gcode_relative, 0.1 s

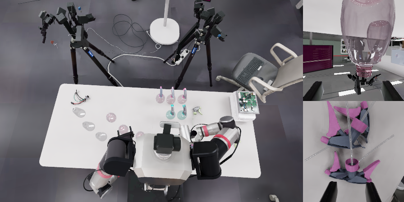R 93 -185 116, -13 -11 -99, -94 -30 16, 39. L 171 270 153, 88 34 -33, -37 93 -4, 84. Camera -6 52 1386, 32 2 -95, 5 -100 0

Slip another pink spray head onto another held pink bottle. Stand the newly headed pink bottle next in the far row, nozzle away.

T1 G91 G1 X0.0 Y0.0 Z0.0 A0.0 B0.0 C0.0 S38.0
T2 G91 G1 X-12.0 Y-0.7 Z-6.9 A-0.3 B1.6 C0.0 S84.6
